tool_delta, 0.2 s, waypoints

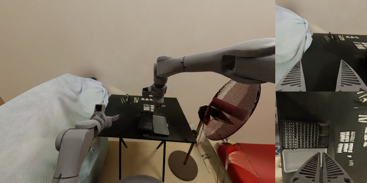R 123 512 599, 1 98 20, 7 -20 98, 7. L -192 515 557, 0 54 84, 100 0 0, 119. Base. Camera 598, 0 50 86, 100 0 0

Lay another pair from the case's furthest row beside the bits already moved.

R507491495503500500499 L500500500500500500500 B500500500
